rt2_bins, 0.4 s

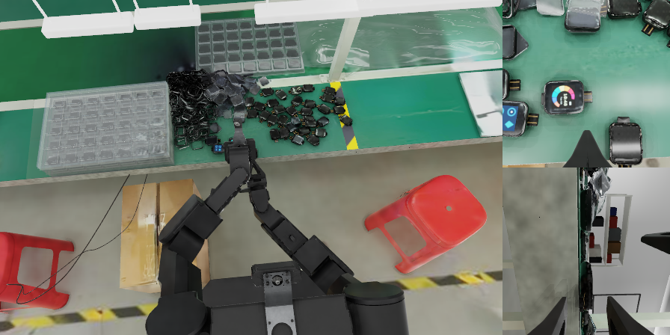R 525 9 5, 100 9 1, -2 0 100, 29. L 576 47 70, 61 -4 -79, -4 -100 2, 0. Camera 36 41 1165, 38 -2 -92, -9 -100 -2

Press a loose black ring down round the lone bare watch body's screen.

0 131 128 128 128 128 128 179 159 161 126 128 128 137 255
